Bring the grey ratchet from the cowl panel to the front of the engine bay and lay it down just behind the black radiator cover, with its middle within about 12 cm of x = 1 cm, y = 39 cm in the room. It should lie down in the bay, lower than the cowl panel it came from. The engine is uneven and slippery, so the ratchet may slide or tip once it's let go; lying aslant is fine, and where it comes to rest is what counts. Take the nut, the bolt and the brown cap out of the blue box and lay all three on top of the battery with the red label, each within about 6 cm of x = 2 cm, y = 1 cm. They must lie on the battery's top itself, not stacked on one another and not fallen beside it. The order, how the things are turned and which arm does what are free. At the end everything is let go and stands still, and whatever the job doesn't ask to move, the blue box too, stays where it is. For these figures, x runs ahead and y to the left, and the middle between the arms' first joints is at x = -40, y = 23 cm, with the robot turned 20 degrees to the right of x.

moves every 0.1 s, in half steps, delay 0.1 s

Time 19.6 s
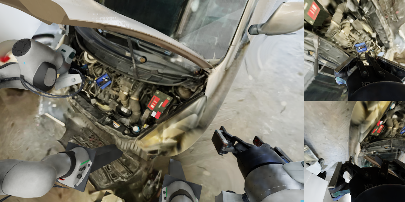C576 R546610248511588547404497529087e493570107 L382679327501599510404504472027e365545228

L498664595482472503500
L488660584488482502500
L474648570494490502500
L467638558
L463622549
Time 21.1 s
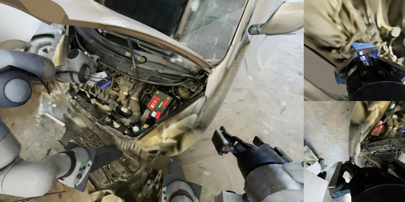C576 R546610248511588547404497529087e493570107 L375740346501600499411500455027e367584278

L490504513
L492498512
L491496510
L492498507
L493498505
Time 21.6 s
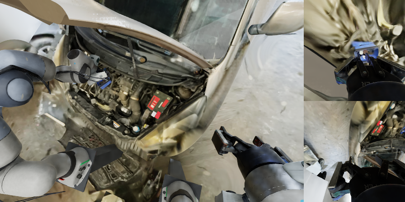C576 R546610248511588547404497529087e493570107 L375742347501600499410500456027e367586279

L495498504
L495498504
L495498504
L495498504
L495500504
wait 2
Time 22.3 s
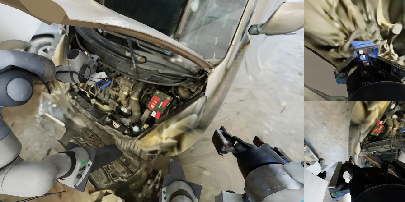C576 R546610248511588547404497529087e493570107 L374742348500600500410500457027e367586279

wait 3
L501506502
L499512503
L499514503
L497518503
L496520506
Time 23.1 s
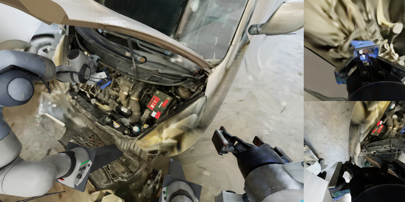C576 R546610248511588547404497529087e493570107 L374743348500600500409500458027e367587280

L496516506
L496518506
L496518506
L498516505
L498516505
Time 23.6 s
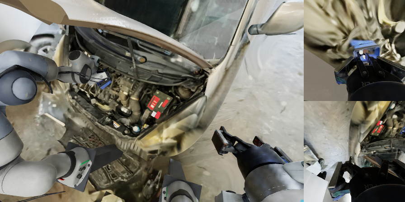C576 R546610248511588547404497529087e493570107 L373746348500600500409500458027e366589281

L498518505
L497516503
L497518503
L498520501
L498516501
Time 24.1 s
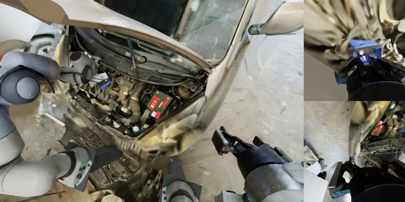C576 R546610248511588547404497529087e493570107 L373749349500600500409500458027e366592282

L498518501
L499518503
L499516503
L499514503
L498514501
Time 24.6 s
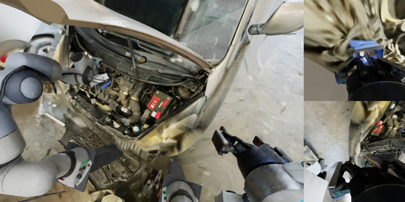C576 R546610248511588547404497529087e493570107 L373752349500600500409500458027e366594283

L498514501
L498514501
L498510501
L498508501
L497508499
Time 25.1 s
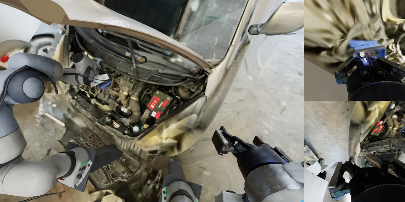C576 R546610248511588547404497529087e493570107 L373753349500600500409500458027e366596283

L497508499
L497508499
L497508499
L497508499
L497508499
L497508499
L497502499501502502473
L499498498501502502473
L499498498500500500473
L502500493498500501485
L502500493498500501485
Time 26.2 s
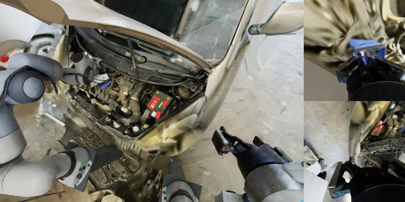C576 R546610248511588547404497529087e493570107 L373753350500600501409500458015e366596283

L502500493498500501485
L502500493
L502500493
L502500493
L502500493
L502500493
L502500493
L502500493
L502500493
L502500493
L499494487
L499490481
L499484475
L498480468
L497470471
L498462477
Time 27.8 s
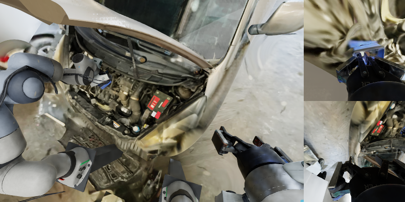C576 R546610248511588547404497529087e493570107 L373753348500600500409500458015e367595283

L497452486
L499440496
L499420498
L500404496
L511376485502502499490
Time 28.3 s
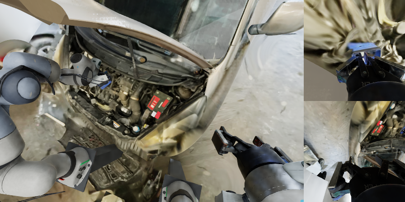C576 R546610248511588547404497529087e493570107 L373749346500600499409500459015e367590281

L520352475500504500490
L541330456500508500490
L558316441500510500490
L595342420500512500490
L622374405501512497490
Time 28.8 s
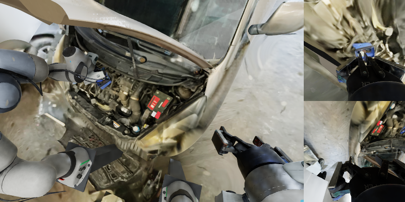C576 R546610248511588547404497529087e493570107 L377731344499600500408499462015e368576273

L646418396501512497490
L654452395502510499490
L657472400502510499490
L656478411504510499490
L655478418506510498490
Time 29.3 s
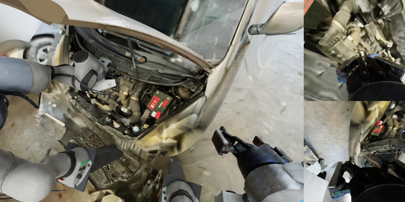C576 R546610248511588547404497529087e493570107 L403717326499600498404498471015e379563259

L653474423506508498490
L653472425506508498490
L655470424507508497490
L654470427507510497490
L654472432505508496490
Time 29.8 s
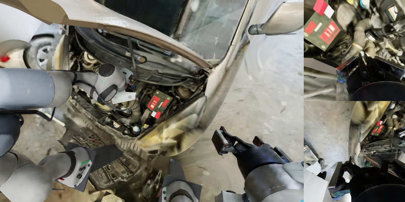C576 R546610248511588547404497529087e493570107 L436718307498600498402498480015e392563252

L648472440505508496490
L640476447503508497490
L630486460504506499490
L628496470502506499490
L620510490
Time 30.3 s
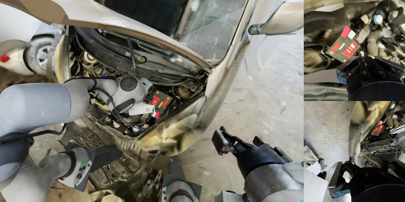C576 R546610248511588547404497529087e493570107 L459715293500600499401499487015e401563246

L615520503502504499490
L603526518
L594530526502502499490
L577530528
L566528526502502499490
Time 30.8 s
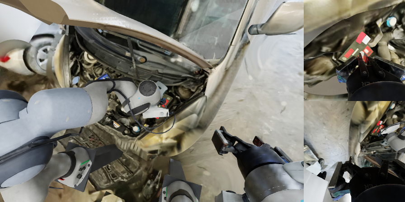C576 R546610248511588547404497529087e493570107 L479720289499600499400499492015e411571246

L550528523
L538528520
L526520518
L522512517
L520502518
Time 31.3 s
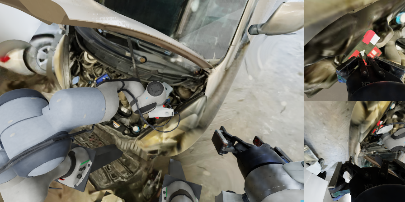C576 R546610248511588547404497529087e493570107 L484727290499600499400498493015e416578249

L519494516
L517494515
L517494515
L517494515
L517494515
L517494515
L517494515
L514494514
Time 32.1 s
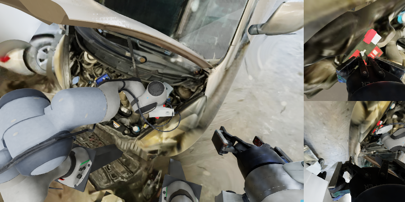C576 R546610248511588547404497529087e493570107 L485728291499600499400499493015e416579249

L511496511
L505496507
L501496502
hold
L497496499
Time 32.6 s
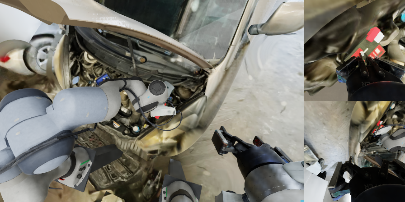C576 R546610248511588547404497529087e493570107 L486728292500600500400500492015e417580249

L497496499
L497496499
L497496499
L497496499
L497496499
L497496499
L497496499
L497496499
L497496499
L497496499
L497496499
L497496499500500500514
L497496499500500500512
L497492499498500501512
L497490499498500501505
L495470498
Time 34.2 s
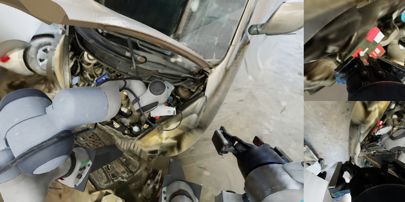C576 R546610248511588547404497529087e493570107 L486727293499600500400499492027e416579249

L493450498
L461438494499496498500
L426432486
L374442491497492499508
L339450500497490499508
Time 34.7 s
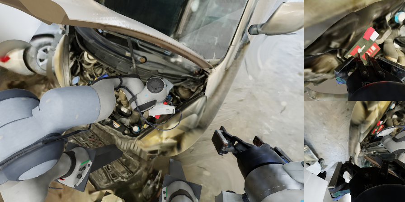C576 R546610248511588547404497529087e493570107 L483720293499600501400499491026e412574248

L324466528499490496508
L321480548498490494500
L327490563500490494500
L336496568499490492500
L345498569499490492500
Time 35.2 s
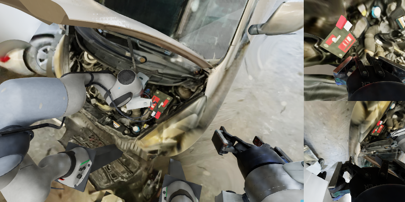C576 R546610248511588547404497529087e493570107 L451715302496600500402496483034e398563249

L349496570499490492500
L352496571499490492500
L352494573501490491500
L353494574502490493500
L353494574502490493500
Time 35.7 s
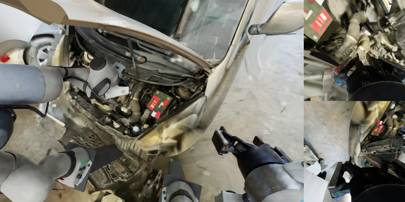C576 R546610248511588547404497529087e493570107 L420715318497600499403496476034e386561254

L355496574502490493500
L358496577503492492500
L366498580503492492500
L371502582503492492500
L389526578502492493500
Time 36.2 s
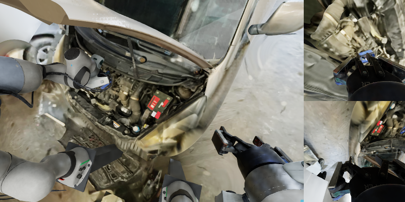C576 R546610248511588547404497529087e493570107 L390714331497600500405497469034e375562259

L401550571500494494500
L426582559498496494500
L447602551
L465610544
L474610542
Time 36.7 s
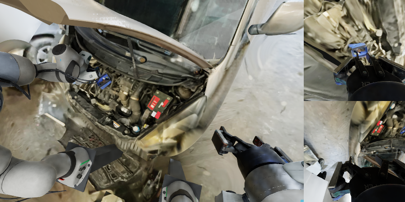C576 R546610248511588547404497529087e493570107 L371721340498600499406497465034e367568266

L483600539504502494500
L488590535504502494500
L494574528504502494500
L499564524505500496500
L502550521505500496500
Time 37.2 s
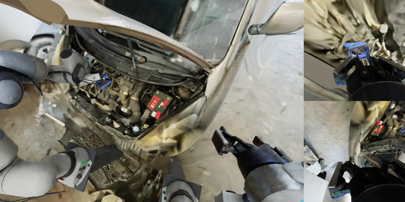C576 R546610248511588547404497529087e493570107 L368736343498600498406497466034e366579275

L503540518505500496500
L504528516505500496500
L503520514505500496500
L503516514505500496500
L502514512505500496500
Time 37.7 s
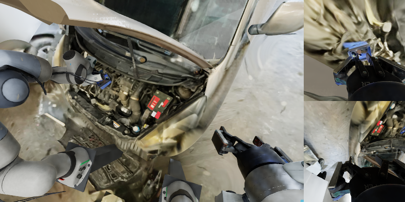C576 R546610248511588547404497529087e493570107 L368740344498600498406497466034e366583278

L502514512505500496500
L502514512504500494500
L502516512504500494500
L502516512504500494500
L502516510505500496500
L502516510505500496500
L502516510505500496500
L502516510504500494500
L502516510504500494500
L503514507
L503512507
L503510507
L503510507
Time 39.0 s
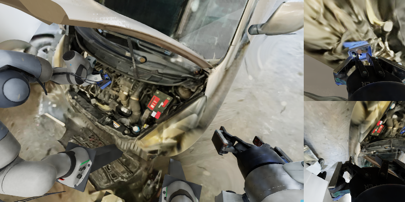C576 R546610248511588547404497529087e493570107 L368741345498600499406498466034e366583278

L503510507
L503510507
L502508506
L504504505
L503502503
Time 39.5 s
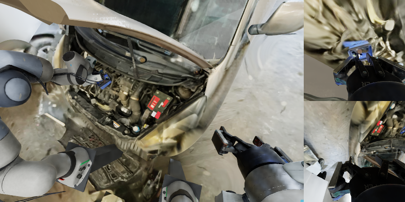C576 R546610248511588547404497529087e493570107 L368742345499600500406499466034e366585278

L505500502
L504498500
L504498500
L503504503
L504510505
L504514505
L504518505
L505520507
L503518507
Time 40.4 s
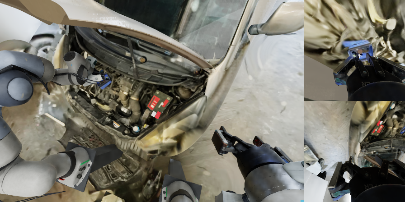C576 R546610248511588547404497529087e493570107 L368744346500600500406499466034e366586279

L503518507
L503518507
L505516507
L504518505
L504518505
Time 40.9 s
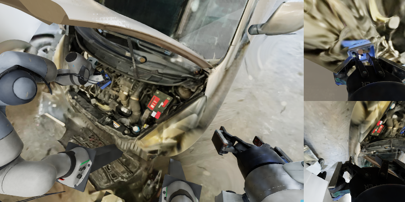C576 R546610248511588547404497529087e493570107 L367747347500600500406499466034e366589281

L503518503
L505518502
L505520502
L505518502
L505518502
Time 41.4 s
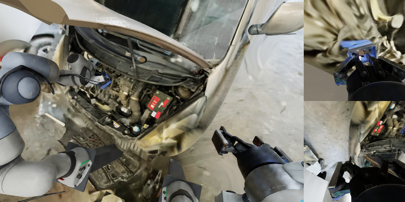C576 R546610248511588547404497529087e493570107 L367750347500600500406499466034e366592282

L503518503
L503516503
L505516502
L504516500
L504514500
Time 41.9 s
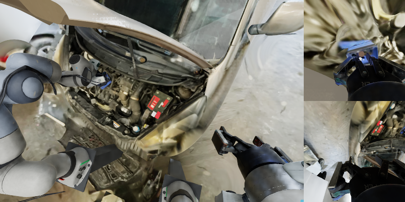C576 R546610248511588547404497529087e493570107 L367754347500600500406499466034e366595283

L504514500
L504510500
L505506502
L505502502
L505500502
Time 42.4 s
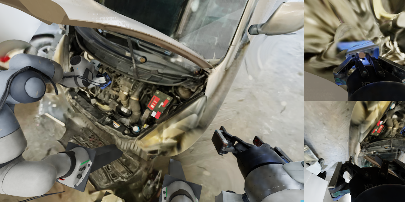C576 R546610248511588547404497529087e493570107 L367756347500600500406499466034e366596284

L504500500
L504500500
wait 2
L502500499500502500465
L502498499500502500465
L502498499500500500466
L504500499500500500477
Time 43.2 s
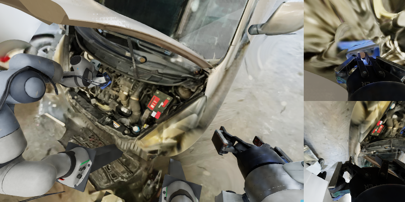C576 R546610248511588547404497529087e493570107 L368756347500600500406500466023e366596284

L503500497500500500477
L503500497500500500477
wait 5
L501494491
L499490486
L498484479
L497480471
L498470473
L498462473
L498450479
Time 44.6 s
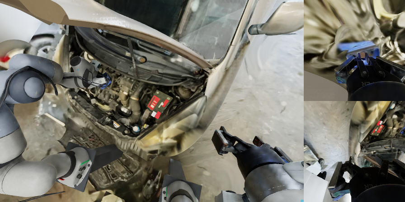C576 R546610248511588547404497529087e493570107 L368755346500600501406500467023e366595283

L498440484
L499424486
L500410483
L508382476
L518360469494504500490
